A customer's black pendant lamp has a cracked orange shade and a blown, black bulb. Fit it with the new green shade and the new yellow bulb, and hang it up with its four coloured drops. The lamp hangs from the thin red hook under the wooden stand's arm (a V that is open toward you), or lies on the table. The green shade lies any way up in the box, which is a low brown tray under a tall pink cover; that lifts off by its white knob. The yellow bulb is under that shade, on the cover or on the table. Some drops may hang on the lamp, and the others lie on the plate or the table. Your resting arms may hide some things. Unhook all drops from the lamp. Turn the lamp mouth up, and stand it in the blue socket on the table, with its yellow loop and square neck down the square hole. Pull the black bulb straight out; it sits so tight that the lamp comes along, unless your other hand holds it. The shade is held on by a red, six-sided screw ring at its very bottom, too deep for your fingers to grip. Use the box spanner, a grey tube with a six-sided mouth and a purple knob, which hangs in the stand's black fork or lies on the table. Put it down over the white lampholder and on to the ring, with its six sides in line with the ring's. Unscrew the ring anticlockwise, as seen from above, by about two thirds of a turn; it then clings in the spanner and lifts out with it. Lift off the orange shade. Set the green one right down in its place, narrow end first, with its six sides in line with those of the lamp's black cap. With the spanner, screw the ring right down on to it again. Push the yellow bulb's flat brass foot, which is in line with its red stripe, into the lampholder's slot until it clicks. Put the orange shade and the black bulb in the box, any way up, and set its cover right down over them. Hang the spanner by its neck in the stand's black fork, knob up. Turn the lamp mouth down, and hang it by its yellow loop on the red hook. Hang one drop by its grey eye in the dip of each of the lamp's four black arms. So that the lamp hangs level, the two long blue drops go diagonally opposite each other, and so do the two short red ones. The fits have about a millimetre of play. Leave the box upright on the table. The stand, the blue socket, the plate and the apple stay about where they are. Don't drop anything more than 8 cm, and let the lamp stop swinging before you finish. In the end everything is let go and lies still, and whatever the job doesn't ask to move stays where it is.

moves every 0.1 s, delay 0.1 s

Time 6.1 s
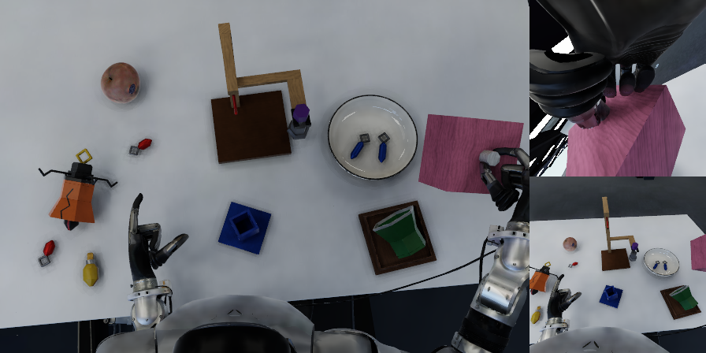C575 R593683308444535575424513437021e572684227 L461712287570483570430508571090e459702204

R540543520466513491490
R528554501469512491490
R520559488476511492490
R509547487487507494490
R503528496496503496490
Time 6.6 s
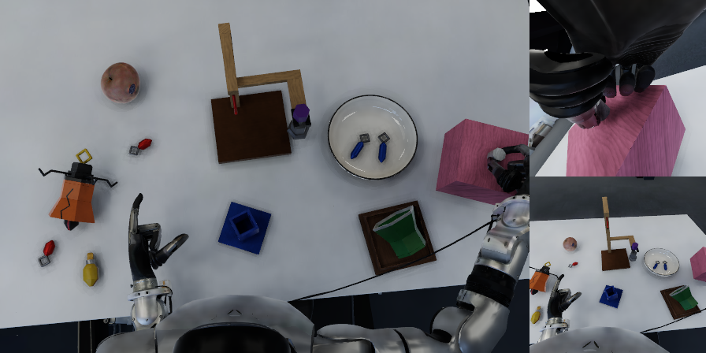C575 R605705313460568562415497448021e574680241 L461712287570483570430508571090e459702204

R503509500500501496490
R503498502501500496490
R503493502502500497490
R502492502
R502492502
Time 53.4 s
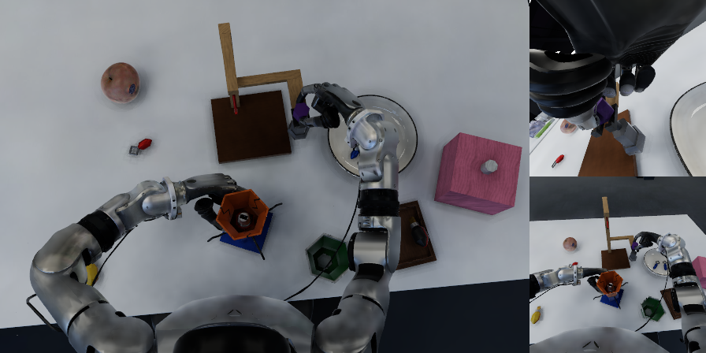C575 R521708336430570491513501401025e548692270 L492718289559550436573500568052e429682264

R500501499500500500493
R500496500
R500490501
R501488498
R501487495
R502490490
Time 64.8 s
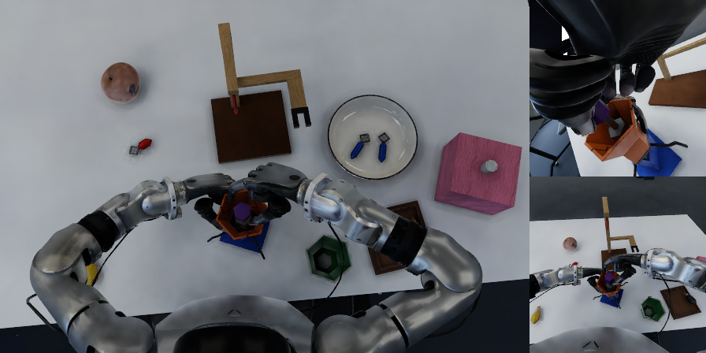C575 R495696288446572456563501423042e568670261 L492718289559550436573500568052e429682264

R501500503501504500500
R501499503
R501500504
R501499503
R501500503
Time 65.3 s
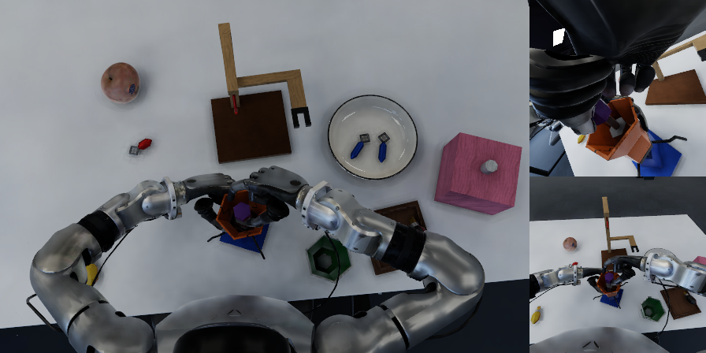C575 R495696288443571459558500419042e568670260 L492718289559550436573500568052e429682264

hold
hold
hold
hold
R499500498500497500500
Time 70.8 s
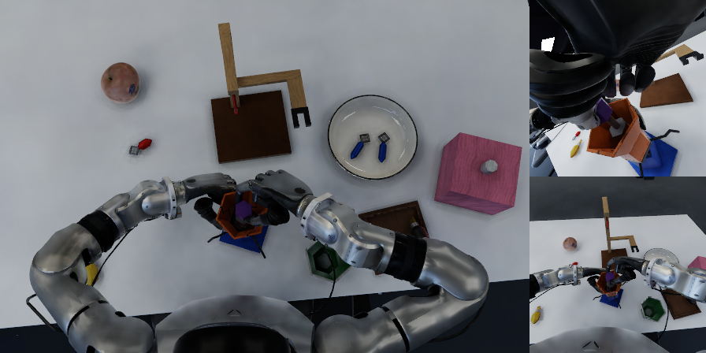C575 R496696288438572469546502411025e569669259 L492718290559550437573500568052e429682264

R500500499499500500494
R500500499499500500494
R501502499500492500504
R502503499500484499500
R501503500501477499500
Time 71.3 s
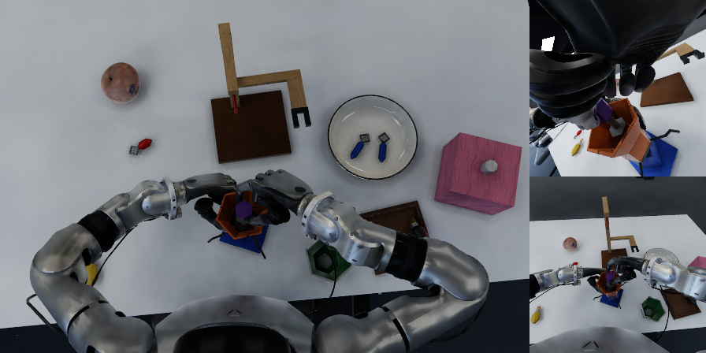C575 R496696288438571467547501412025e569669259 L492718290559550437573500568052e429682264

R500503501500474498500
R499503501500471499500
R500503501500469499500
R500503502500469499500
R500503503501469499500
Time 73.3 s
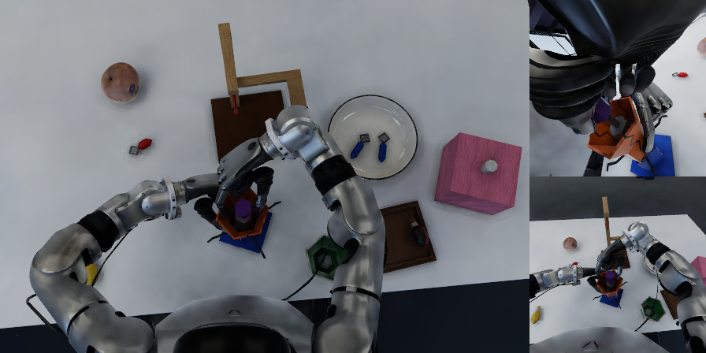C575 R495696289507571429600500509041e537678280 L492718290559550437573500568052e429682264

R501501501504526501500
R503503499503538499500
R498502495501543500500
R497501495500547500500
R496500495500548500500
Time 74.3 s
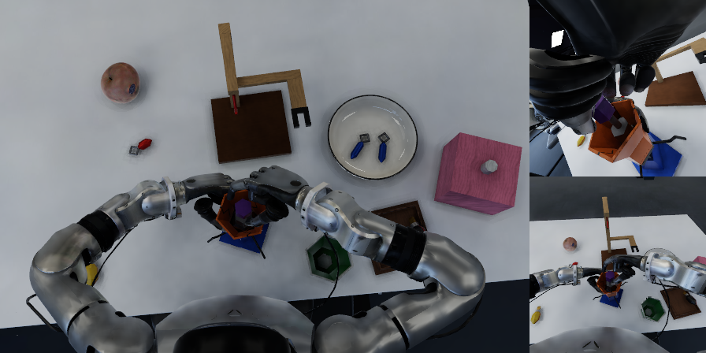C575 R495695288442571461556501417041e568670260 L492718290559550437573500568052e429682264

R502500502
R502500502
hold
hold
hold
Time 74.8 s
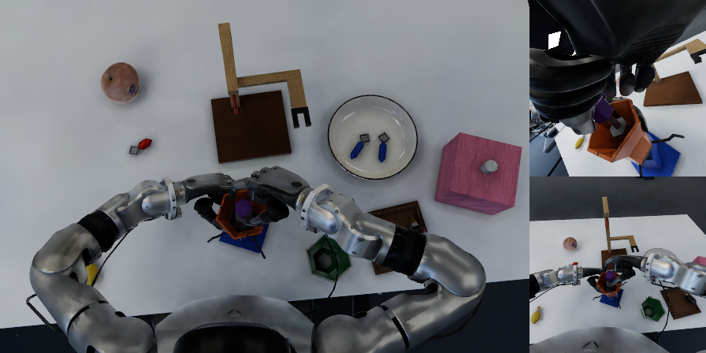C575 R495696288441571462554500416041e568670260 L492718290559550437573500568052e429682264

hold
hold
R501500501500498500500
R501500501500495500500
R501500501500496500472
R501500501500498500472
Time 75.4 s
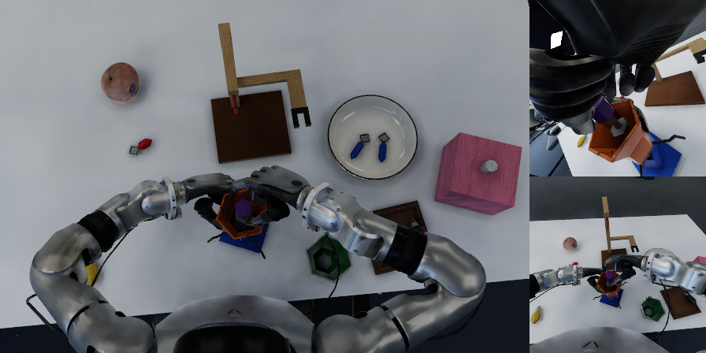C575 R495695289441571461556501417035e569670260 L492718290559550437573500568052e429682264

R500501499500499500489
R500501499500499500494
R500501499500499499494
R500501499500499499494
R500502499500492499504
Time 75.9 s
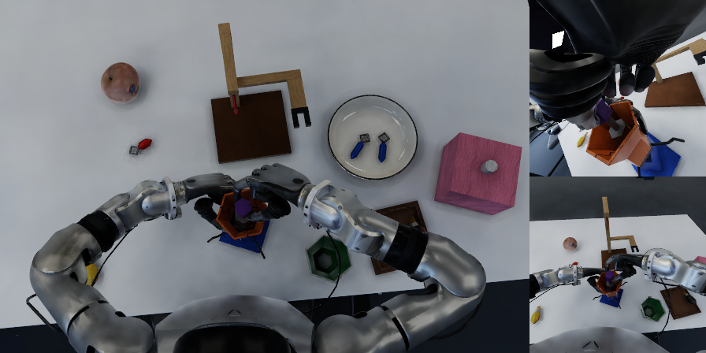C575 R496695289442571461557501418025e568670260 L492718290559550437573500568052e429682264

R501504499500484499500
R500503499500476499500
R500503499500473499500
R501503499500470498500
R501503499500469498500
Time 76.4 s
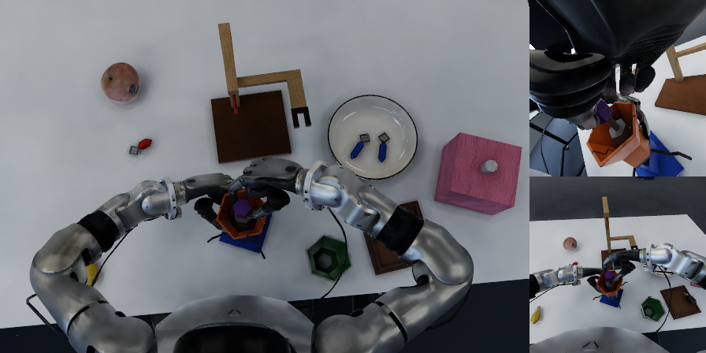C575 R495695289453572448575502434025e566672264 L492718290559550437573500568052e429682264

R501503499499468499500
R501503500499469499500
R501503500499471499500
R501503500499472499500
R502503500498474499500
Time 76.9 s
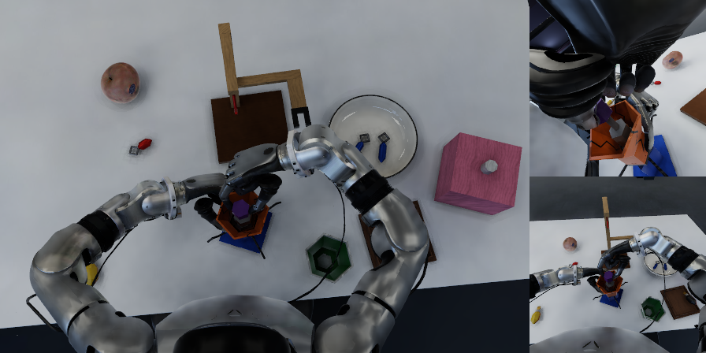C575 R495695289486573433598501482025e551676275 L492718290559550437573500568052e429682264

R502502500497477499500
R502502499498486499500
R503502499499494499500
R502502498
R501502498
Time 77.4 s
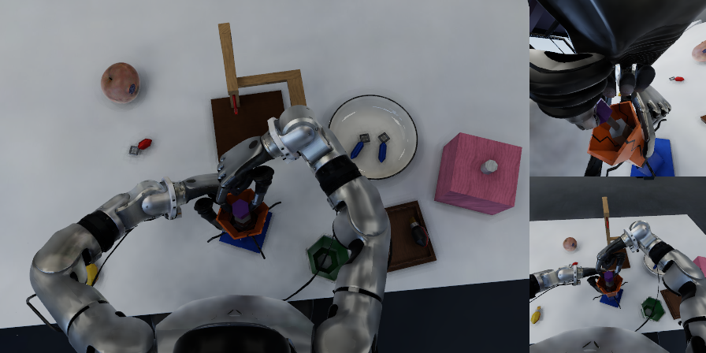C575 R495695289503572430600501505025e539678280 L492718290559550437573500568052e429682264

R501502498
R501502498
R501502498
R501502499
R501502499
R501502499
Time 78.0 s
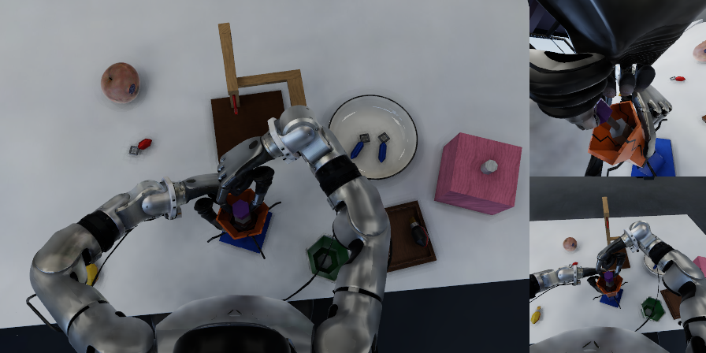C575 R495695289503571430600502506025e539678280 L492718290559550437573500568052e429682264

hold
hold
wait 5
L500500500499500500522
L500500500499500500522
L500499500500500500511
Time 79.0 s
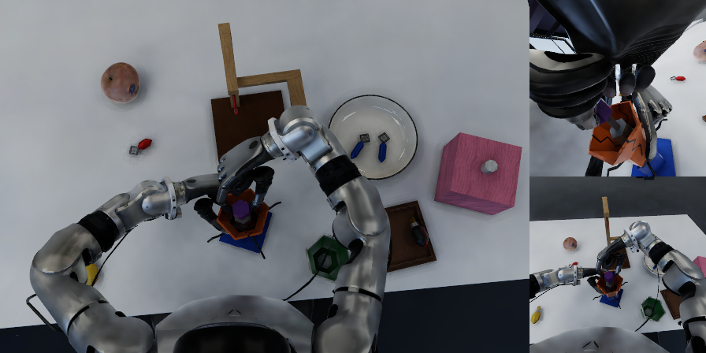C575 R495695289503571430600502506025e539678280 L492718289559550436573501568062e429682264

L501497501
L501498501
L501498501
L501498501
L501498501
L501498500
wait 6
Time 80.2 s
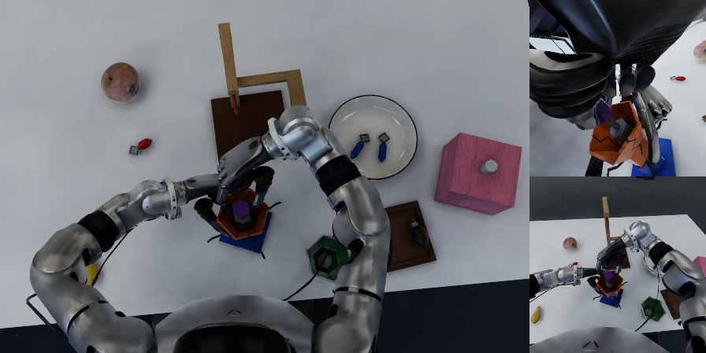C575 R495695289503571430600502506025e539678280 L492718289559550436573501568067e429682264

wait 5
R500501500500500499509
R500500500
R500498500
R500496500
R500493500
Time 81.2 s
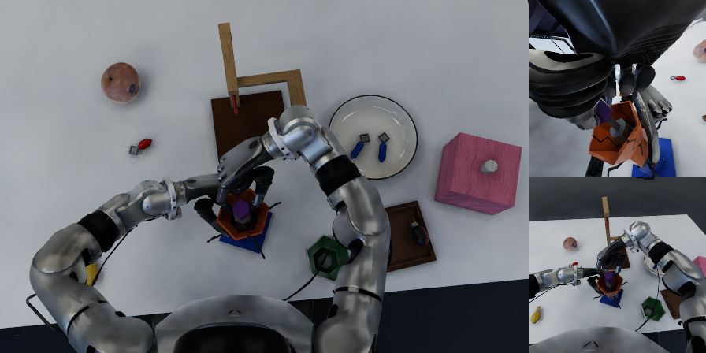C575 R495695289503571430600501506025e539677280 L492718289559550436573501568067e429682264

R500491501
R499488501e503487502
R499485502e504484502
R498483501501501504500
R497482501500501504500
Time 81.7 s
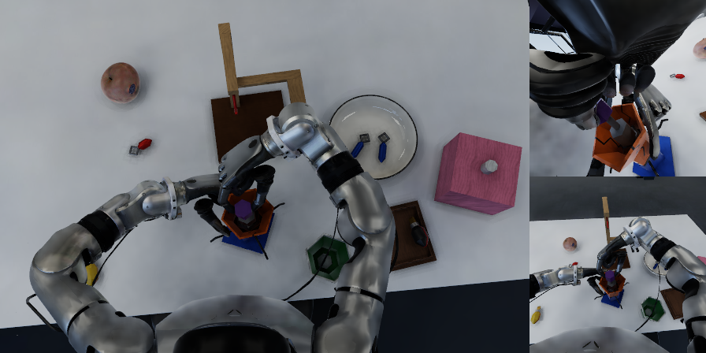C575 R496693289507571430600497507025e540674281 L492718289559550436573501568067e429682264

R497481501500501504500
R496480502500502503500
R497475502501502503504
R497470502501501504500
R497469501501501504500
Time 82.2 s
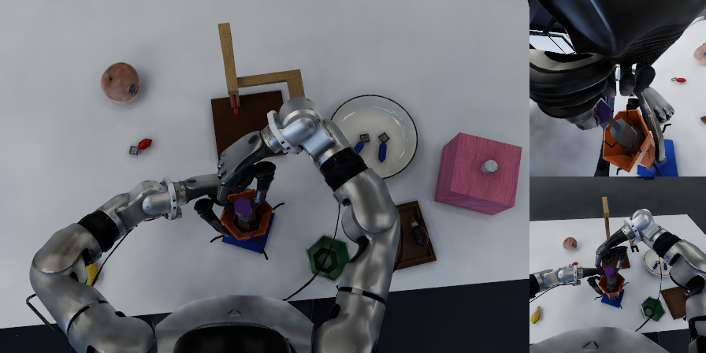C575 R496687289507571430600497507025e541671281 L492718289559550436573501568067e429682264

R496470501500501504500
R497478501500502504500
R496485501500502504500e500489500
R497490501501501504500e500492500
R496492501501501504500
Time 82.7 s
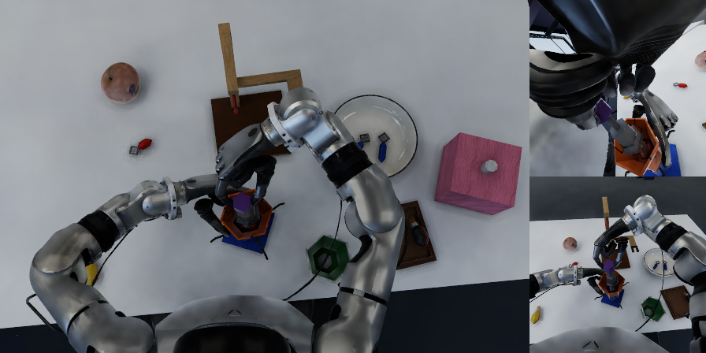C575 R496680288507571430600497507025e542667281 L492718289559550436573501568067e429682264

R496493502500501504500
R496492502500502504500
R497493502501501504500
R498495501
R500497501
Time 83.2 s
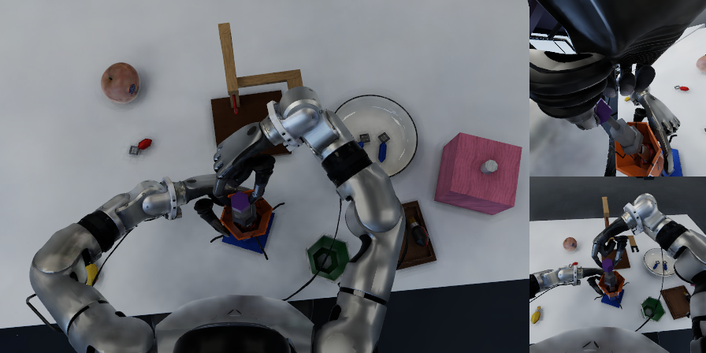C575 R495679289505571430600500507025e541666281 L492718289559550436573501568067e429682264

hold
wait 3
L503500500
L506499499500501500500
L505499499
L504499498
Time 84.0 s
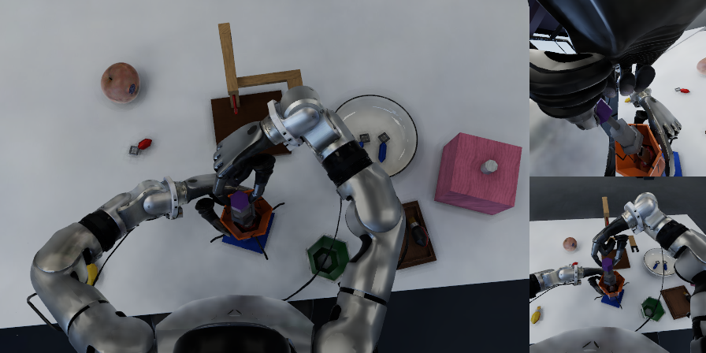C575 R495678289504572430600501507025e541665281 L493718289558550436574501568067e429682265

L502500499500501500474
L502500499500501500474
L501500499500501500490
L501501499500500500494
L501501499500500500494
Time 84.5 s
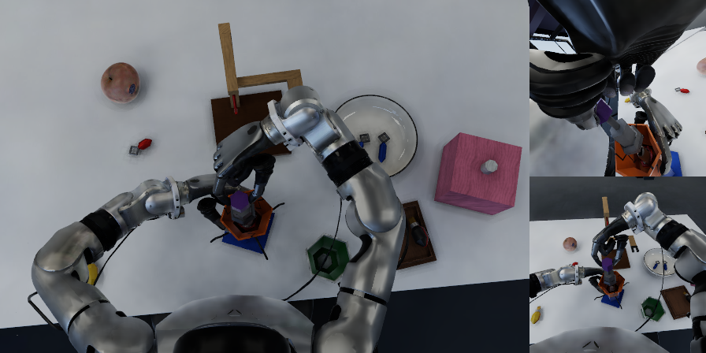C575 R495678289504572430600501507025e543665280 L494718289558550436574501567053e429682265

L501501499500500500494
L500500499499500500504
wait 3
R500498499496508501500
R501497497492516502500
R501497496490531500500
R499498495488540498500
R500500495493548497500
R498501494498549496500
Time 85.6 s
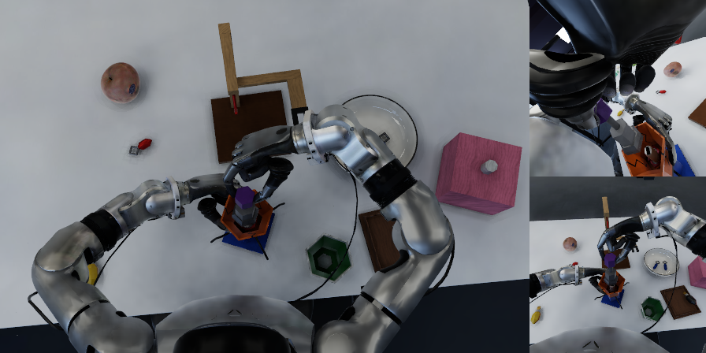C575 R497675289470564429593502463025e557661272 L494718289558550436574501567053e429682265

R498507495504546494500
R498513496505541493500
R499516498504530495500
R501518499503521496500
R501513501501511497500
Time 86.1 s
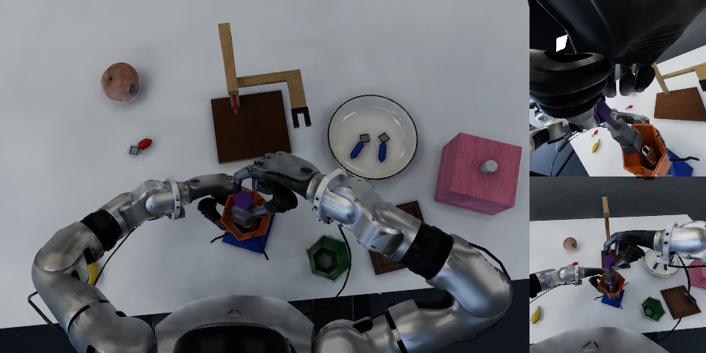C575 R497676287439570462555503417025e569653256 L494718289558550436574501567053e429682265

R501507501500505498500
R501504502
R500503501
R500503502
R501503502
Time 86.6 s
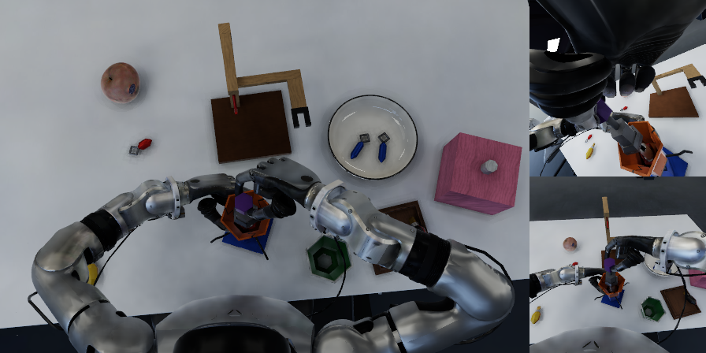C575 R497677287438571467549502413025e569653255 L494718289558550436574501567053e429682265

R501503502
R501502502
hold
hold
hold
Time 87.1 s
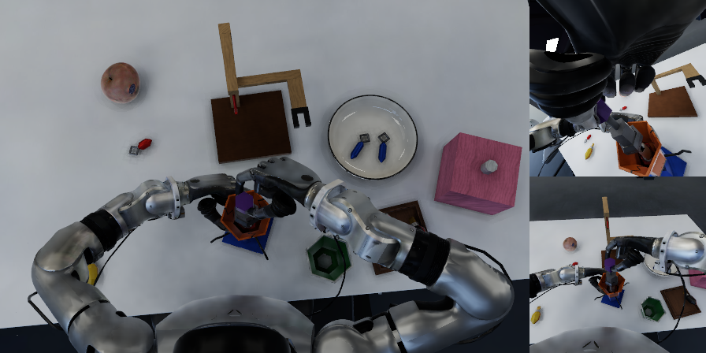C575 R497678288438571467549502413025e569653255 L494718289558550436574501567053e429682265

hold
R500508500
R500516500
R500521499501500500500
R499521498
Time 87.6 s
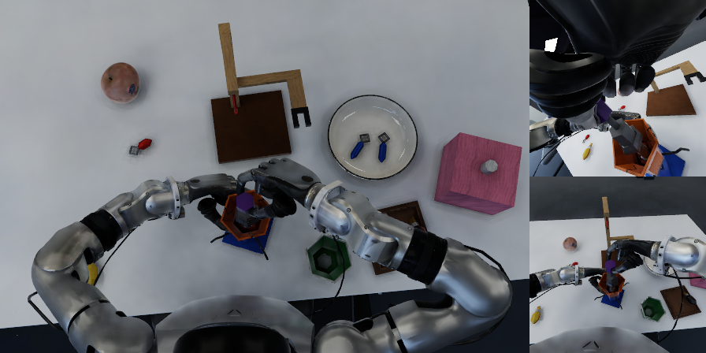C575 R497682288438571467548501412025e569654256 L494718289558550436574501567053e429682265

R499519499
R499517499
R499515499
R499514499
R499509500
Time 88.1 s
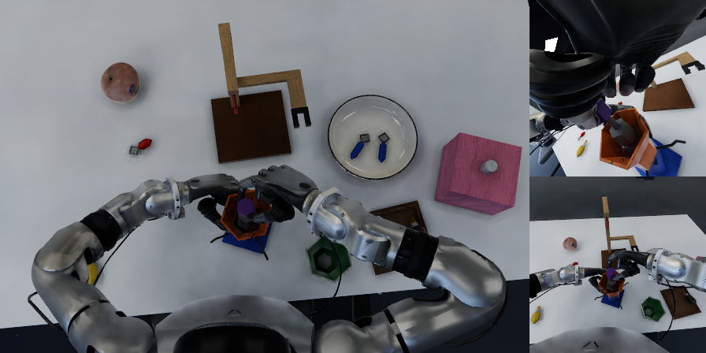C575 R497690288438571467548502412025e569657257 L494718289558550436574501567053e429682265

R500504501
R500502501
R500504500
R500505500
R500505501
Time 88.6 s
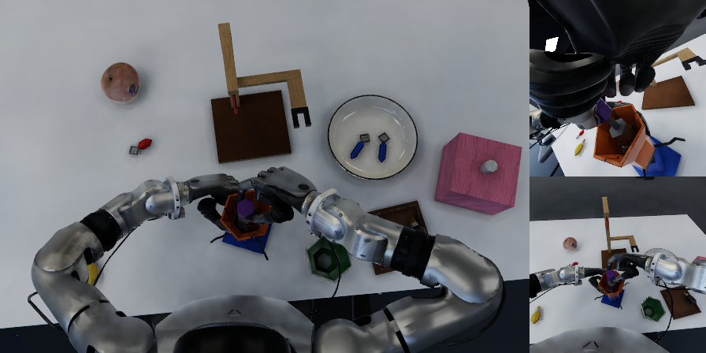C575 R497693288438571467549502413025e569659258 L493718289558550436574501567053e429682265

R500504500
R500504500
R500504500
R500503499
R501504499
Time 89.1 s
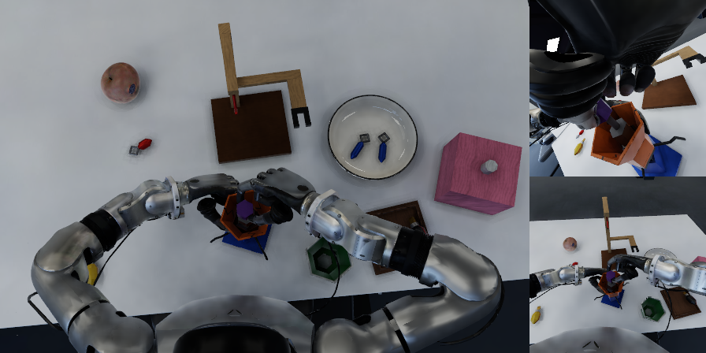C575 R497694288438571467550503413025e569660258 L493718289558550436574501567053e429682265

R501506500
R501506500
R502506500
R502505501
R502505501
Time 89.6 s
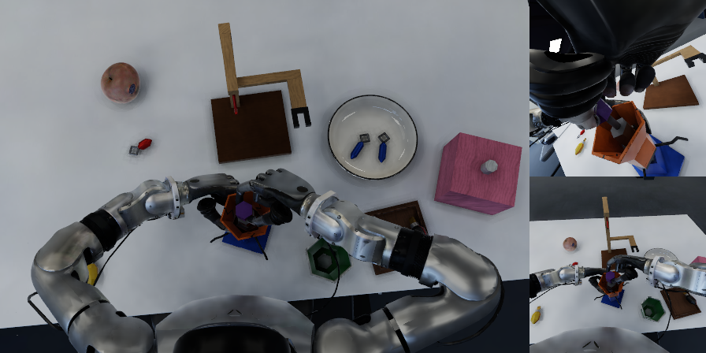C575 R496694288437571467550504414025e569660258 L493718289558550436574501568053e429682265

R502505501
R502505501
R502505501
R502505501
R502505501
R502505501
R502505501
R502505501
R502505501
R503497500
R503490499
R503493498
R501497499 L498501501
R501502500 L498501501
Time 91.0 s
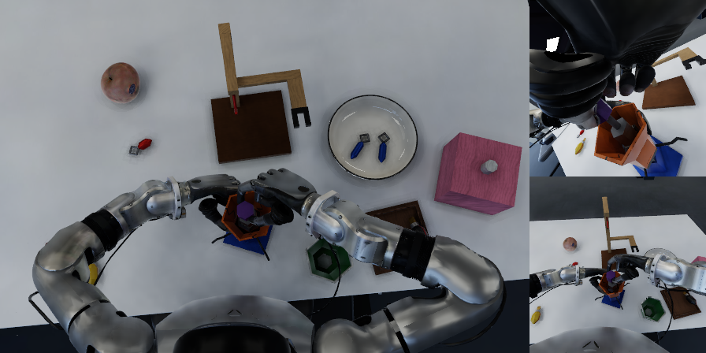C575 R497693287438571467549503413025e569659258 L494718289558549435574501567053e430682265

R501504500 L499500501
R500505500 L499500501
R500505500 L499500501
R501503501
R501502502
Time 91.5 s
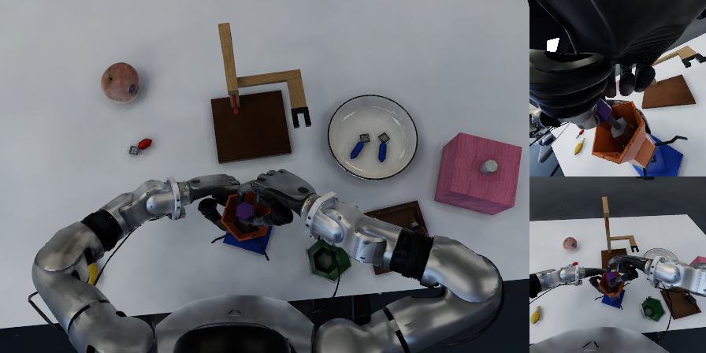C575 R497694287438571467549503413025e569659258 L494718289558550435574501567053e430682265

R501504502
R501506501
R502506501
R502505501
R502505501
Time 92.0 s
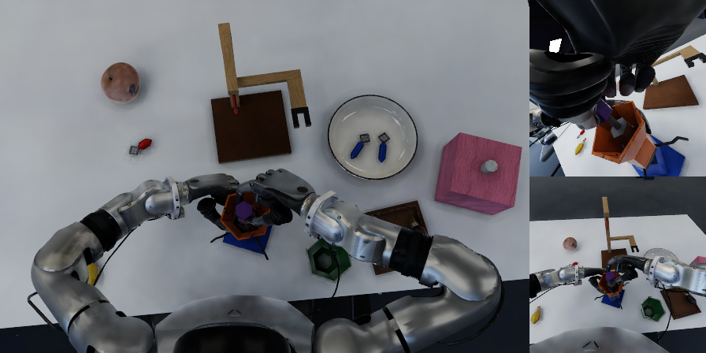C575 R496694288437571467550504414025e569660258 L493718289558550436574501568053e429682265

R502505500
R502505501
R502505500
R502505500
R502505501
R502505501
R502505501
R502505501
R502505501
R502505500
R503501502496501502500
R504497504493500504500
R503498503494501504500
R502499502496501502500
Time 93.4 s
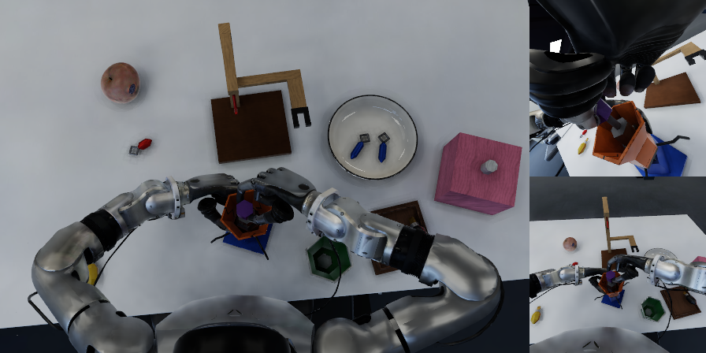C575 R497694288436568464551503414025e569660258 L494718289558550436574501568053e429682265

R501501501499499500500
R501502501499497500500
R501503501500492500500
R501503500500487500500
R501503501500483500500
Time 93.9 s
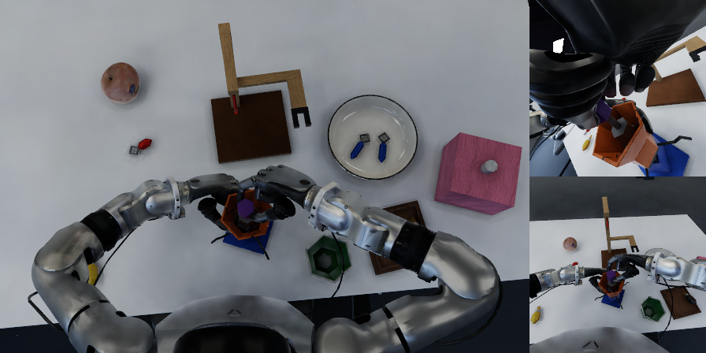C575 R497694288437566459556502417025e569661259 L494718289558550436574501568053e430682265

R501504501500482499500
R501504501500482499500
R501503501500482499500
R501504501501483499500
R501504501501484498500
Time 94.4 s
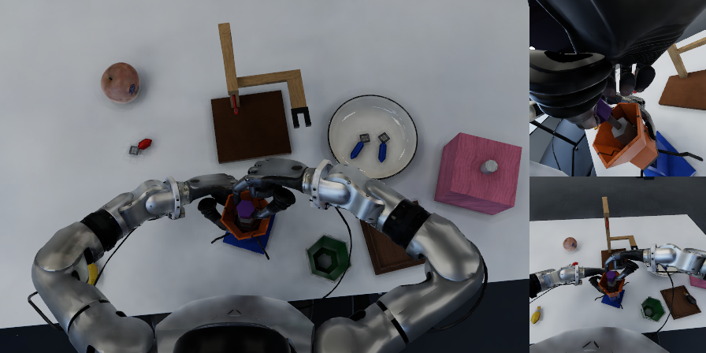C575 R497694288451566443578504438025e565664264 L494718289558550436574501568053e429682265

R501505501501488498500
R501505501501491498500
R501505502500496498500
R501505502
R501505502
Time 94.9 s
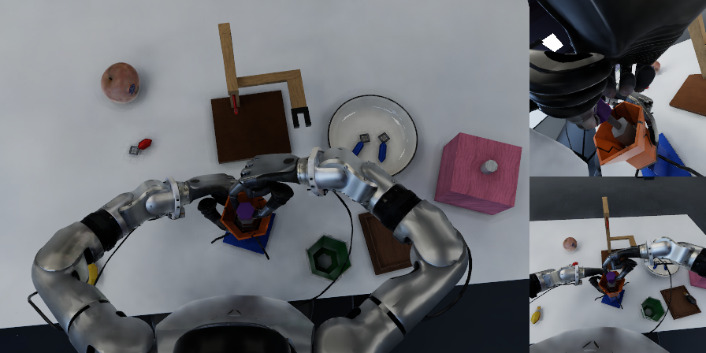C575 R497694288462568437588505453025e562666269 L494718289558550436574501568053e429682265

R501505502499502498500
R501505502499502498500
R501505502499502498500
R501505502499502498500
R501505502498502498500
R501505502498502498500
R501505503498502498500
R500505502498502498500
R500505502498503498500
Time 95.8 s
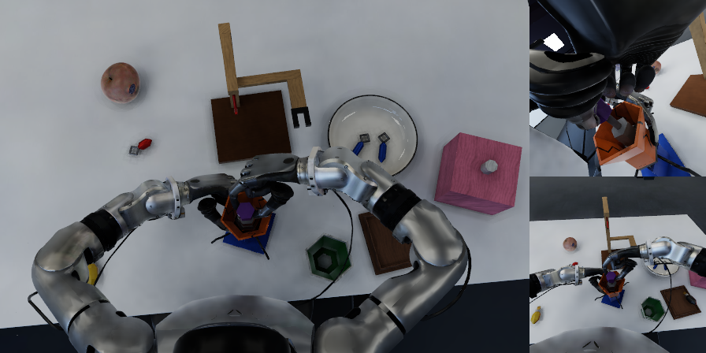C575 R497694288463568437589506454025e562666269 L494718289558550436574501567053e429682265

R501505502498503498500
R501505502498503498500
R501500502496501498500
R501496502493500498500
R501496502493500498500
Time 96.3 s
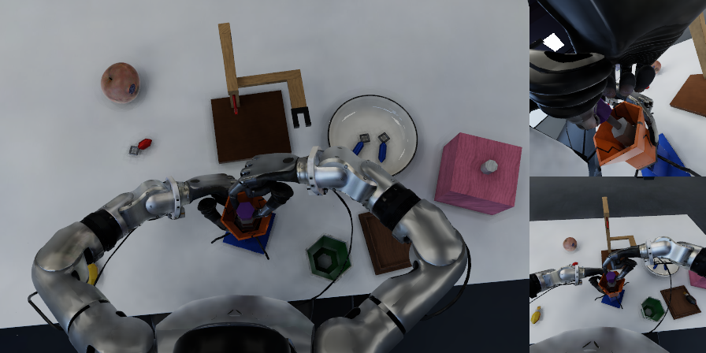C575 R497694288463567436589505454025e562666269 L494718289558550436574501567053e429682265

R501497501495501499500
R501498500
R500499500
R500500500499502499500
R501501500499504499500
R501502500499504499500
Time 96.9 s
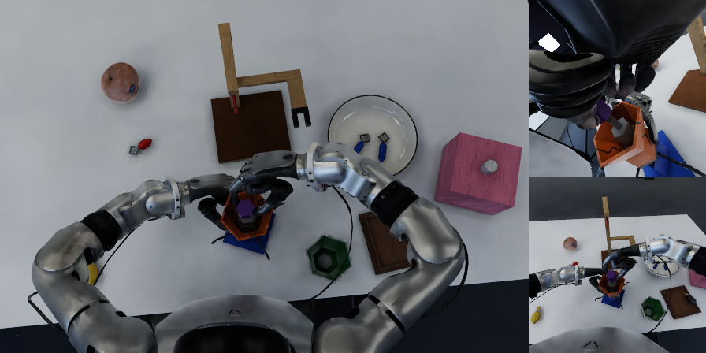C575 R497694289463565434588501452025e561666270 L494718289558550436574501567053e429682265

R501502500
R501503500499499499500
R501503501499497499500
R500504500500496499500
R500504500500497500500
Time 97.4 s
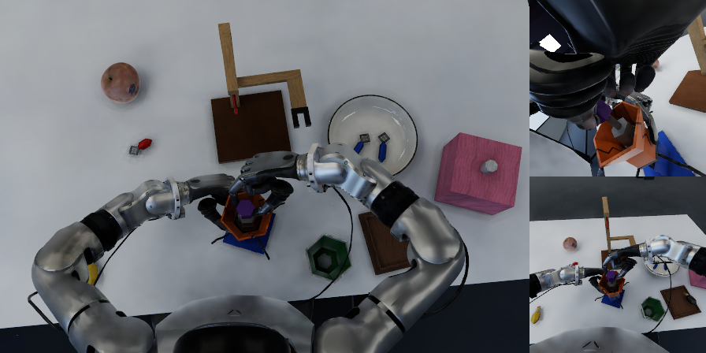C575 R497694289463565434588503453025e561667270 L494718289558550436574501567053e429682265

R501505500500500500500
R501505500501502500500
R500505500500503499500
R500505501499503498500
R500505502499502498500
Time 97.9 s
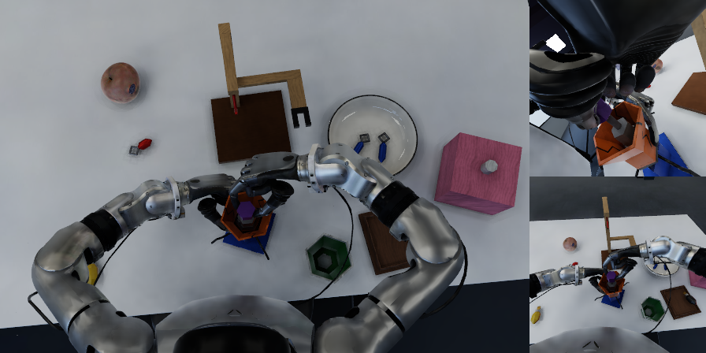C575 R497694288463566434589505455025e561667270 L494718289558550436574501567053e429682265

R500505502499502498500
R500505502499502498500
R500505501498502498500
R500505501498502498500
R500505502498502498500
R500505502498502498500
R500505502498502498500
R500505501498502498500
R500505501498502498500
R500505501498502498500
R500505501498502498500 L500500500500500500522
R500505501498502498500 L500500500500500500522
R500505501498502498500 L500500501501500500511
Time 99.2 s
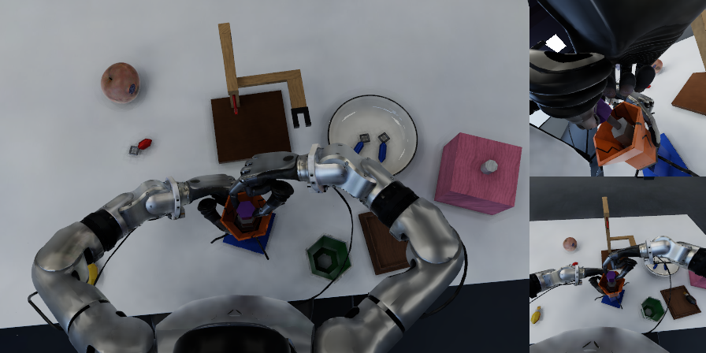C575 R497694288463566434589506455025e561667270 L494718289558550435574501567062e429682265

R500505501498502498500
R500505501498502498500
R500505501498502498500
R500505501498502498500
R500505501498502498500
R500505501498502498500
R500505501498502498500
R500505501498502498500
R500505501498502498500
R500505501498502498500
R500505501498502498500
R501505501498502498500
R501505501498502498500
R500505501498502498500
R500505501498502498500
R501505501498502498500
R501505501498502498500
R500502501499501499508
R500500501500500500500
R500498501
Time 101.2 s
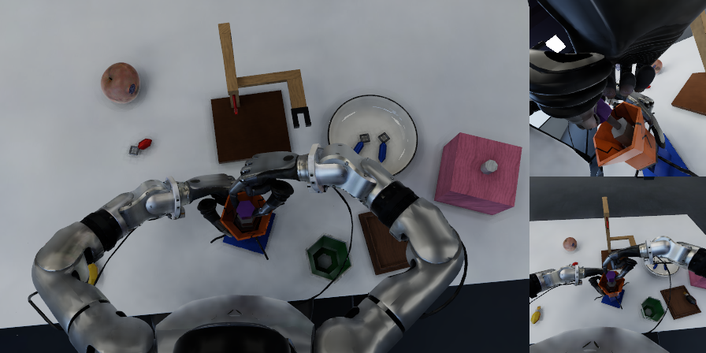C575 R497694288462566435589506455025e561667270 L494718289558550436574501567067e430682265

R500496501
R500494501
R500492501
R500490501
R500486501
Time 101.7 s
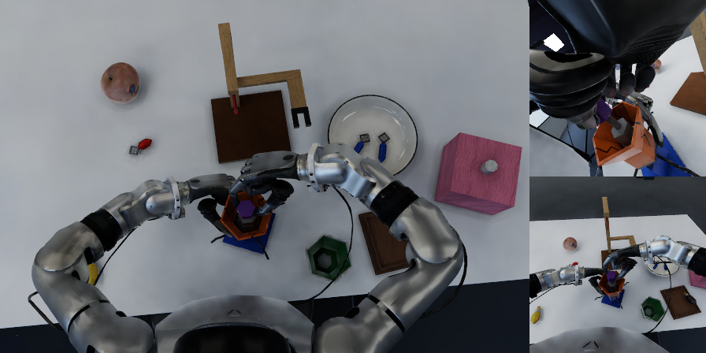C575 R497694289464566434589504455025e561667270 L494718289558550436574501567067e430682265

R499483501
R499482500
R499482500
R499482500
R499477500501500502504
